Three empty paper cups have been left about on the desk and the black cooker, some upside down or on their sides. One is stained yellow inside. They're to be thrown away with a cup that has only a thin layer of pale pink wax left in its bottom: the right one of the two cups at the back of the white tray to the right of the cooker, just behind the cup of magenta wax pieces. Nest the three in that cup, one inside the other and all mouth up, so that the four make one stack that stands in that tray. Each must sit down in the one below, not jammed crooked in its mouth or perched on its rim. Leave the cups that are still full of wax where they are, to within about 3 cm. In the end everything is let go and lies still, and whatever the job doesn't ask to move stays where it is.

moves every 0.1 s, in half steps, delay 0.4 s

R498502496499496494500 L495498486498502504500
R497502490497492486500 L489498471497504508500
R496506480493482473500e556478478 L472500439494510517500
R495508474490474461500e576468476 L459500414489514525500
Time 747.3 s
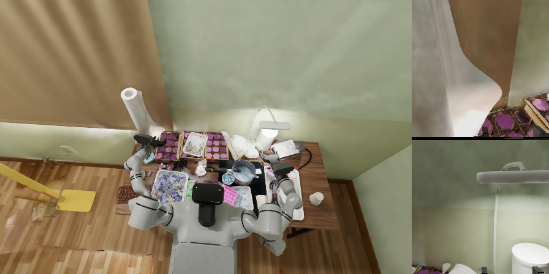C558 R592772397482526595598500519066e576764278 L431802432525558578595502468066e429760318

R504510465487466451494 L439502394486518536500
R502510462484458443494 L432506382482526544500e433482437
R504508461482454446488 L418514386477532549500e420466448
R506508463482450446488 L409514397475536551500
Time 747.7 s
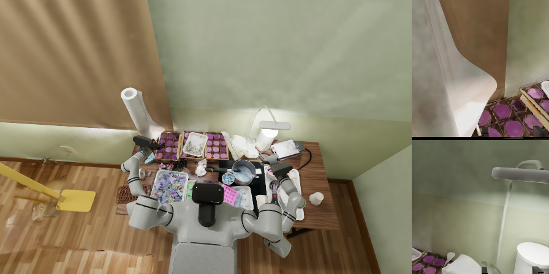C558 R591773394477532592595487529066e582761276 L428801424524562575592510462066e427760313

R512508465481448450488 L407514417475542551500
R514508464479448452488 L408518429475546551500
R517506466477446456488 L405516437475548549500
R517506466478442458488 L405516441472550545500
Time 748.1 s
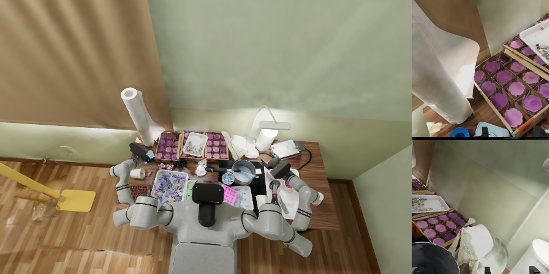C558 R591775387467550581575462554057e598753275 L417802404518575563578528445066e416758304

R519504468478442462492 L416508448476546539500
R517506470476442464500 L429502453481542532500
R517506472477440468500 L450500463486530520500
R517506472477438470500 L465500469491516511500
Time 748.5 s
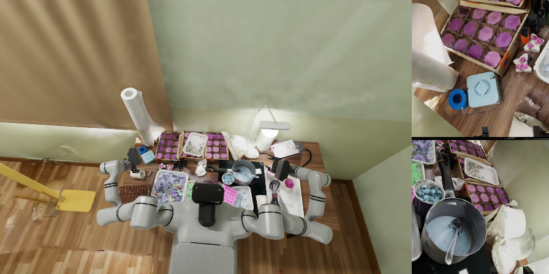C558 R593778378461575553526454585038e616736287 L396807386503591542535538414066e402746302

R515510472477438474500 L485498488497508506500
R511510473475438476500 L495502494
R507516473476436480500
R503518476476434484500
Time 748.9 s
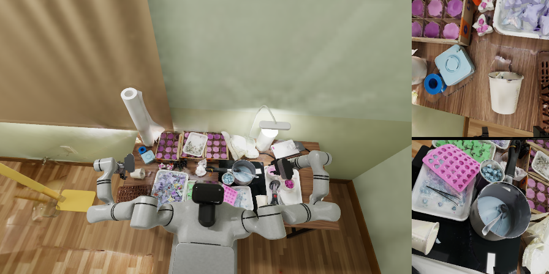C558 R597781371465591521475469592032e620723304 L383807378495595530504531405066e396739302

R497526472477436490500
R493528473477434492500
R491530473477442494500
R486528479482450498500
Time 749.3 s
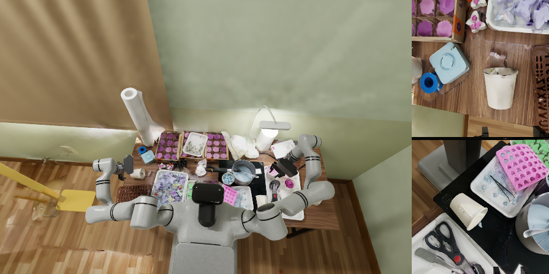C558 R600785363478597490430492571032e616715321 L382807376494595529501530404066e395738302

R488522485488466499500e474498525
R491514491492478501500e486494516
R496504498496490502500
hold
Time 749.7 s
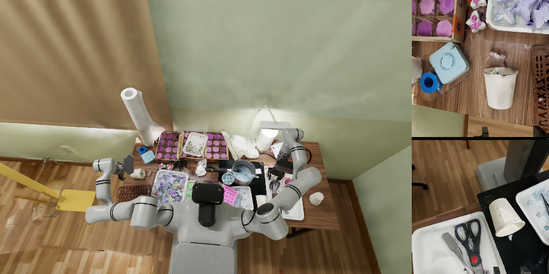C558 R599791357493594467406505533032e607715332 L382808376493595529501530404066e395738302

hold
hold
hold
R497510494 L502510502
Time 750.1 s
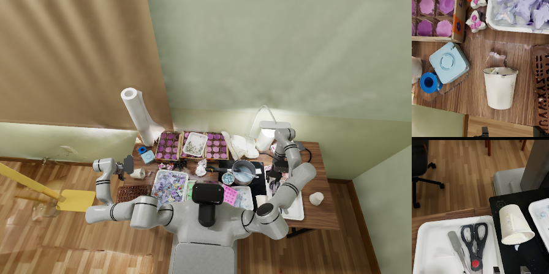C558 R598793355498592461402506520032e604715335 L382808376493595529501530404066e395738302

R497518488 L505520506
R495538470 L511542511
R494552458 L516558520500500498500
R495560452 L522566520
R495560454 L520564522
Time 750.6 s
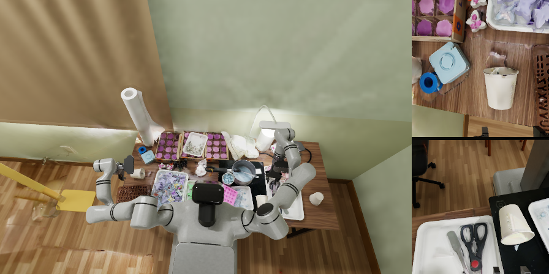C558 R598794355498592461402506519032e605716334 L382809377493595529501530404066e396739302

R496552460 L520556520
R496542466 L516546518
R499534474 L514536515
R500530478 L511530511
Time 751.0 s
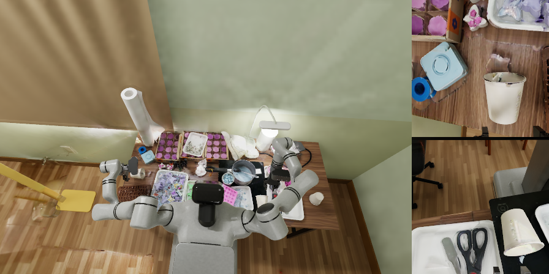C558 R597803348498592462402506519032e608722329 L384819379493595529502529404066e399743304

R500522484500500498494 L509520509500500498494
R499514490500500498494 L507514507500500498494
R500506496502500500488 L505506506500500500488
R500504498502500500488 L504502502500500500488
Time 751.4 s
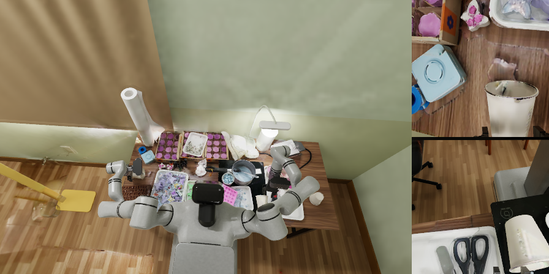C558 R596812341498592461402506519032e610727323 L387829383494595529502529404066e403747307

R502502500500502500488 L500500500500500500488
R502500500500502500490 L500500500500500500488
R500500502500500500491 L500500500500500500494
R500500502500500500493 L500500500500500500494
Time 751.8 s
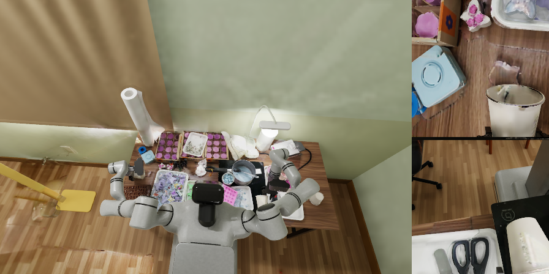C558 R595815339498592462402506519021e610729321 L388832384494596529502529404056e404748309

R500500500500500500495 L500500500500500500494
R500500500500500500495 L500500500500500500504
R500500500500500500495
R500492500500500500504 L500490500
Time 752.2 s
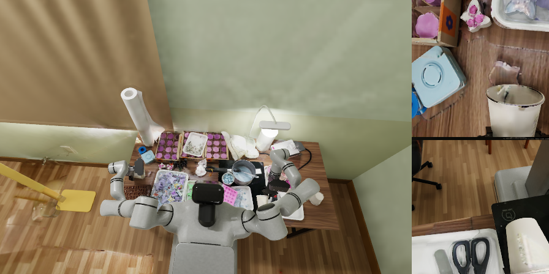C558 R596815339498592461402506520006e610729321 L388833384494596529502529404055e404748309

R502482500 L500480500
R513466513510500499500 L505454506502500498500
R525456524518500500500 L511434509502500496500
R548448535530502499500 L526410515501502492500
R561442548542502498500 L538396520501504490500
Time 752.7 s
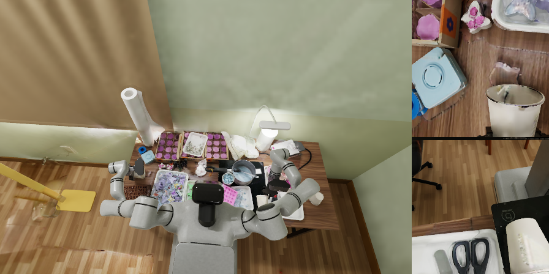C558 R596815339498592461402506519005e610729321 L388832384494596529502529404055e404748309

R576444556554502496500 L559392528505506485500
R583450562560500498500 L573398525504508483500
R584458558564502495500 L590410519504510479500
R578464556566504495500 L600418518504510477500
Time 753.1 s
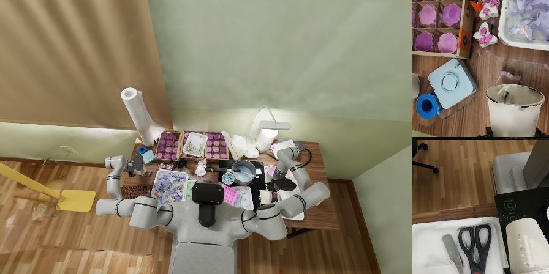C558 R601805346497598478402502520005e617722313 L393817386499596529503529404055e401744310

R576476552564504497500 L614434510503510474500
R574484553564504497500 L619442508503512472500
R574498557564506497500 L627456499503512470500
R577508560562508500500 L631462499503512470500
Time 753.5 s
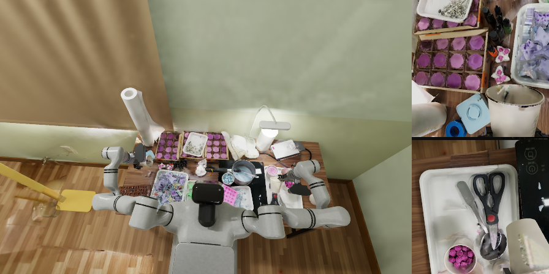C558 R616794361498597525402494517005e623718289 L410797390513594531502531405055e399739316

R566516555553508503500 L634474494501512470500
R558518552545508503500 L636478494503512470500
R536512540533504505500 L636484492503514470500
R519508528521504506500 L637488488501514470500
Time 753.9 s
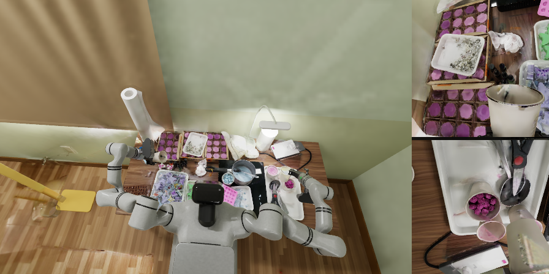C558 R632791375502575567401491512005e616729269 L434786391534589531502533406055e402740320

R506504516509502505500 L637488488501512470500
R499502506 L639490486501510472500
L637492486499510474500
L637494486499510474500
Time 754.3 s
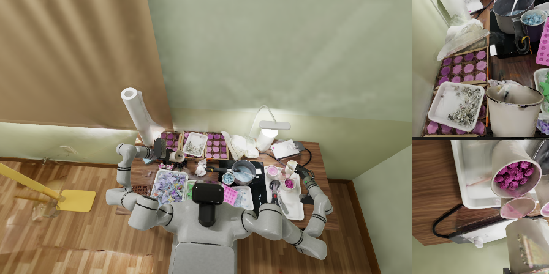C558 R643794383504553584401489512005e607743270 L461783389555579529501534406055e410746323

L635494486500510476500
L635492484500510478500
L617492486500508482500
L601492488500506484500
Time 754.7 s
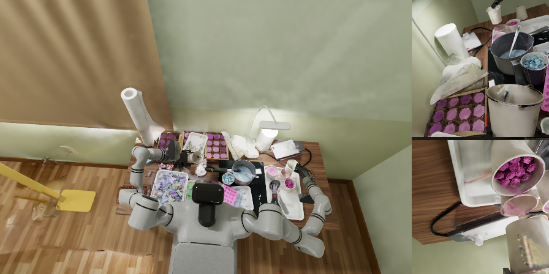C558 R643795385503552586402487512005e606745272 L489781387571567524500534406055e421754324

L570494493501504490500e506500503
L546496493501504494500e487492507
L514498503
L504498502
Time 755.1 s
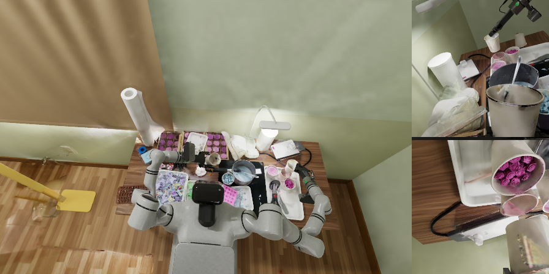C558 R643794385503552586402487512005e606745272 L514780384581556520500533406055e433759324

hold
hold
hold
R498506496500502500500
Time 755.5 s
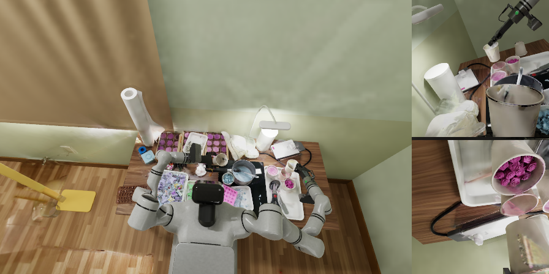C558 R643794385503552586402487512005e606745272 L523780383583553518499534406055e433759324

R497512492498504502500
R495526486497508506500
R494534484497510506500
R493542489498506502500
R495542494
R496542498
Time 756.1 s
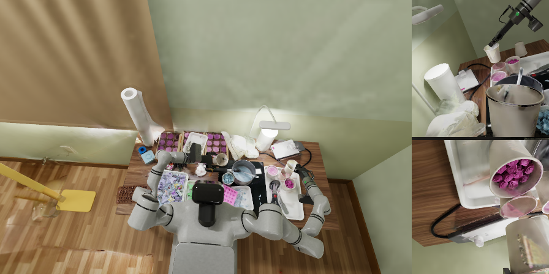C558 R643796384505552585402485515005e605746272 L523780383583553518499534406055e433758324

R494536503
R494528503
R496518502
R498508502
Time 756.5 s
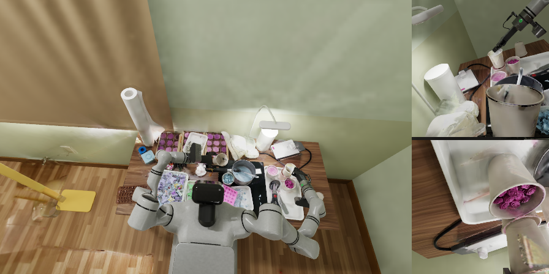C558 R642804382507553584403484518005e602749272 L523780383583553518499534406055e433758324

R496504500
R498500500
hold
hold
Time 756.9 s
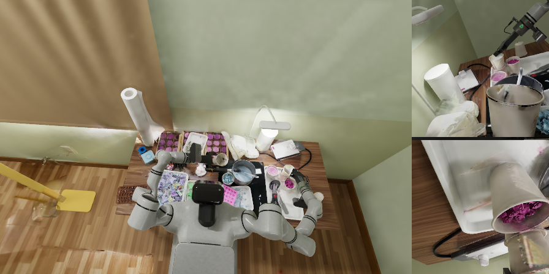C558 R642809382507553584403484518005e601751274 L523780383583553518499534406055e433758324

R498500500500500500515
R498500500500500500515
R500502500500500500511
hold
hold
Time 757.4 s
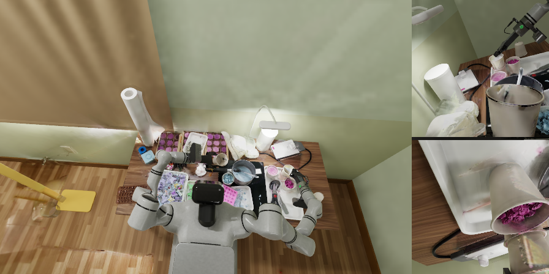C558 R642809382507553585403483518007e600751274 L523780383583553518499534406055e433758324

hold
hold
R500492496
R499484492
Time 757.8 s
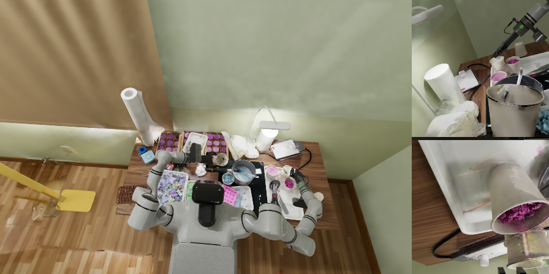C558 R642809382507553585403483518019e600751274 L523780383583553518499534406055e433758324

R493468487498496500500
R484458482 Le477490506
R464444482500488496500 Le471488507
R442440482500482496500 L494502505
R414438487500476500512 L496502502
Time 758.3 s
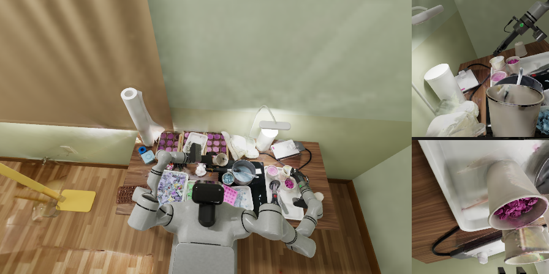C558 R641806382506553585403482518019e601750272 L523780383583553518499534406055e433758325

R396440491500470500512
R389442493500468500507
R387442494502468500500 Le482492504
R385442494502466502500 Le480490504
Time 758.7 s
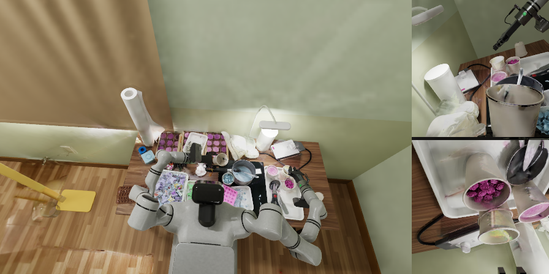C558 R631794379498552585402482508021e602746265 L523779383583552518499534406055e430757325

R385442494502464504500 L494500505
R385440494506464501500
R381440494506464503500
R381440494506462503500
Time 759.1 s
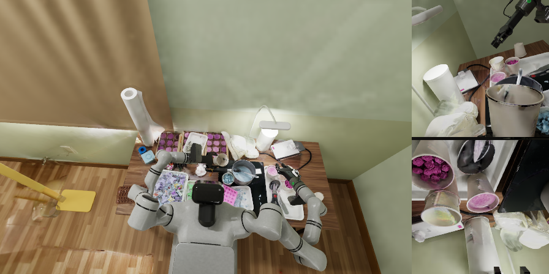C558 R607781378478551583403481485030e604741261 L523780382583552518499534406055e428756326

R383438494508462503500
R382440490508464503500
R382442486508464503500 Le488494503
R396450487508468503500e509510543 Le486492503
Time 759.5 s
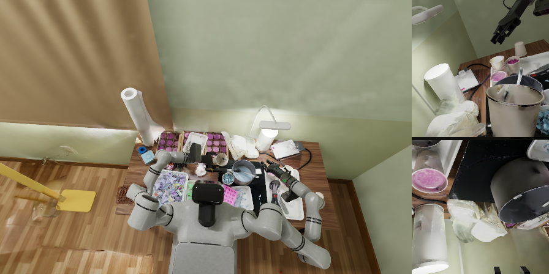C558 R583769377455547576411480460030e607739263 L523780383583553518499534406055e427756326

R410456489508474503500e507512544
R439470492506482501500
R459482494504488500500
R481492496
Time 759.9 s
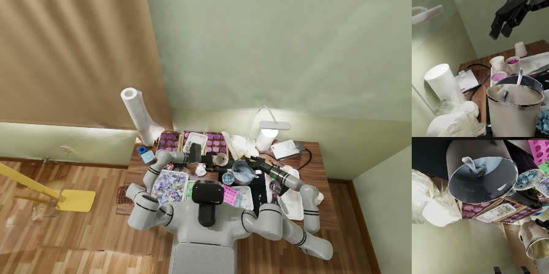C558 R561758375438542566423481439030e611739269 L523780383583552518499534406055e427755326

R494498499
hold
hold
R492506505
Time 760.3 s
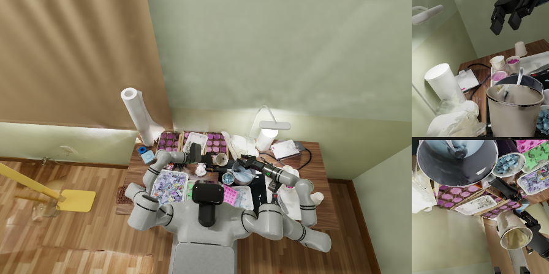C558 R548751374428538558433483428030e612740276 L522780383583553518499534406055e426755327

R485514512
R468528521500500498500
R457538531
R451540535502502498500
R454540537
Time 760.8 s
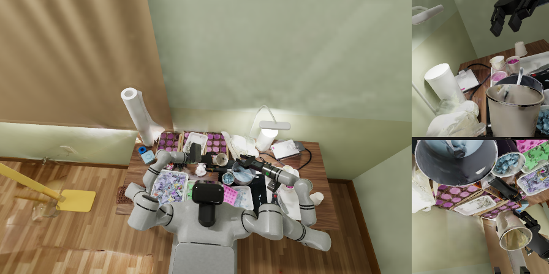C558 R546752374428538558433483428030e612741277 L523780383583553518499534406055e426755327

R461534528
R468530525502500500500
R474524521
R478520516
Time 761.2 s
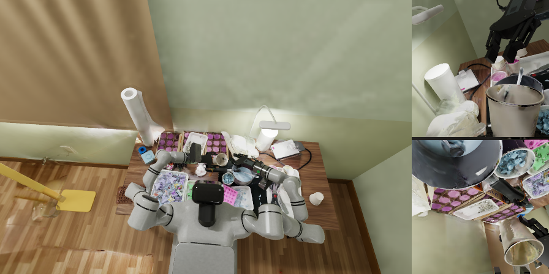C558 R538760380429540558432484429030e609745283 L523780383583553518499534406055e426755327

R485516512500500500494
R489510507500500500494
R494504505500500500488
R498502502500500500488
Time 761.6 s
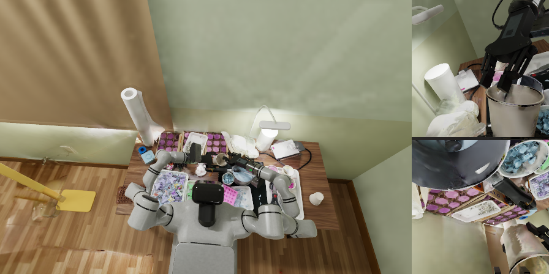C558 R532766385429540559432485429030e605750287 L523780383583553518499534406055e426755327

R500500500500500500488
R500500500500500500490
R500500500500500500492
R500500500500500500494
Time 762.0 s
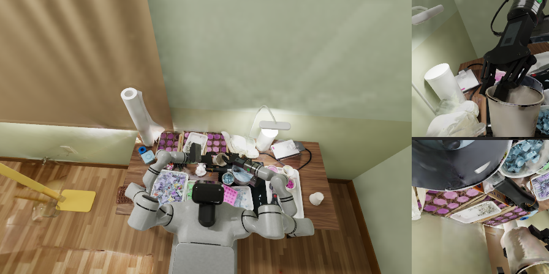C558 R530768386429540559432485428020e603751288 L523780383583553518499534406055e426755327

R502500502500502500495
R502500502500502500495
R502500500500500500495
R500500500500500500504
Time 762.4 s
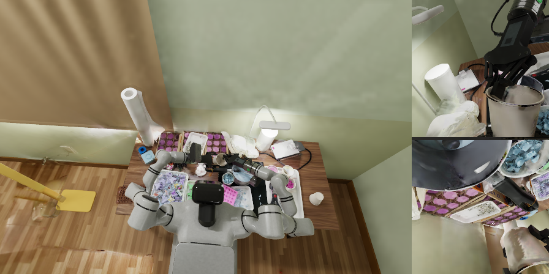C558 R530768386429540558432485428006e603751289 L523780383583552518499534406055e426755327

R500500502 L500500498500500500514
R502500502 L500500498500500500510
R502500500 L500500500500500500508
hold
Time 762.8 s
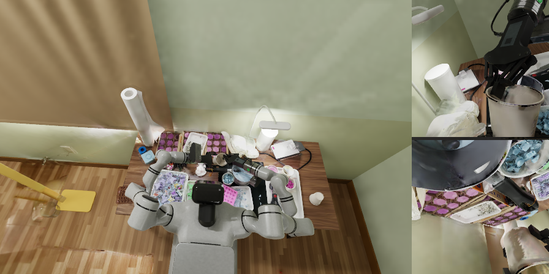C558 R530768386429540559432485428006e603751289 L523780383583552518499534406055e426755327

hold
hold
hold
R504502502 L486498499
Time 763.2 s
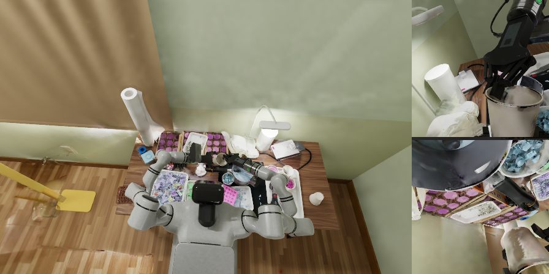C558 R530768386429540559432485428006e603751289 L523779383583552518499534406065e425755327

R508502501 L474494497
R522506502498502500500 L447486497
R534506502498504498500 L431482495
R565508503492512497500 L439486498
R587508503488516497500 L456492499
R613512502485522495500 L478494500
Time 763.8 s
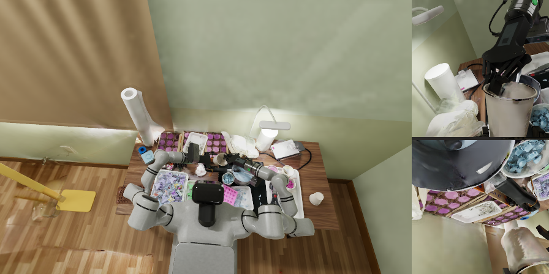C558 R531768386429540559432485428006e604751288 L519778382583552518499534406065e423754326

R627510499481528494500 L492498501
R636512496481530492500
R638514494481530492500
R638518490479532494500
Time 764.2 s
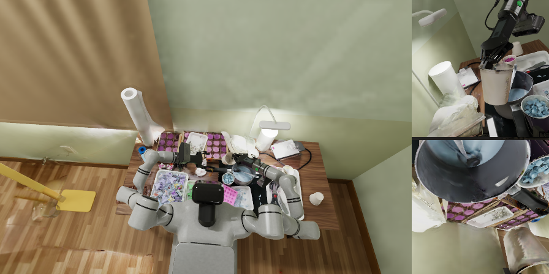C558 R546769387436544563425482436006e608747285 L509776381583552518499534406065e417752323

R635518488481532494500
R635522486483532492500e512474483
R635524486483532492500e511478491
R635528486481534494500
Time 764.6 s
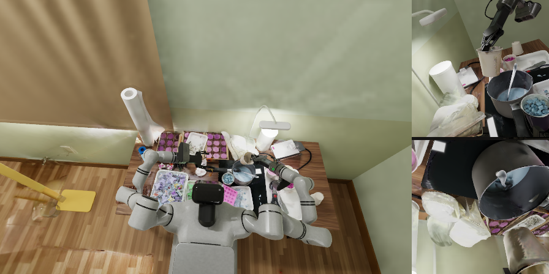C558 R573771387452555568413478457006e613739279 L508776381583553518499534406065e417752323

R635530486483534494500
R633532486483534492500
R633536486483534492500
R616532492487528491500
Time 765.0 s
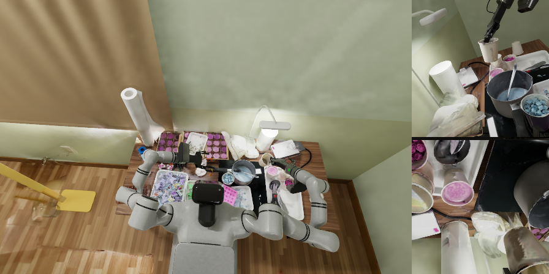C558 R602775385472566570404478482006e616733275 L508776381583553518499534406065e417752323

R598528494489526491500
R566518497493518495500
R542512500496512496500
R520506502498506498500
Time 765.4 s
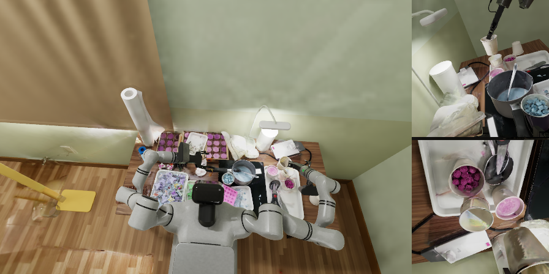C558 R626782382490574566402482505006e619728276 L508776381583552518499534406065e417752323

R506500503
R500500502
hold
hold
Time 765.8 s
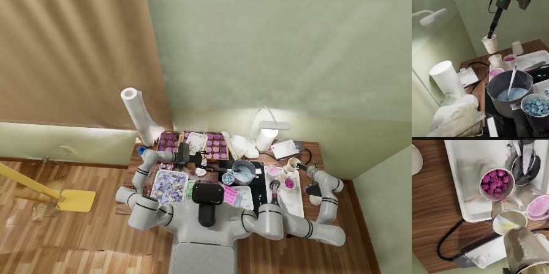C558 R642786381503578562403486521006e620727279 L508776381583552518499534406065e417752323

R500510502500500504500
R502520502501500506500
R502536504501500510500
R501548506501500514500
R496552504501502510500
R492550503
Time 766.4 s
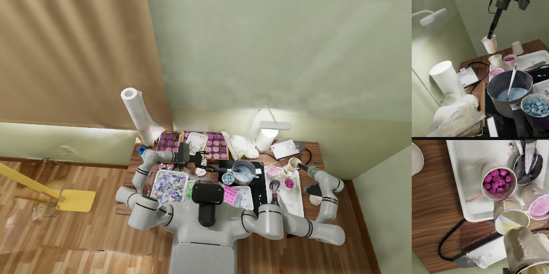C558 R642787381502578562403486521006e620728280 L508776381583552518499534406065e417752323

R494550501
R496548500
R494536503
R494526501
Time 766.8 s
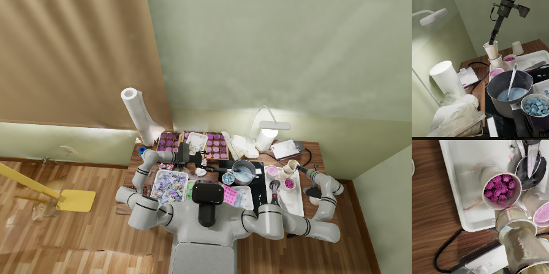C558 R643797382498578563404480521006e618732283 L508776381583552518499534406065e417752323

R498512500
R500506500
hold
hold
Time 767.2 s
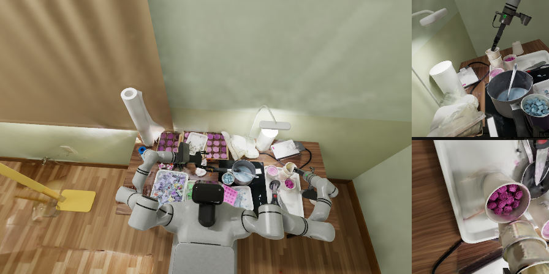C558 R642805382497578563404480521006e616736284 L508776381583552518499534406065e417752323

hold
R500502500500500502514
R500502500500500502514
R498500500500500502510
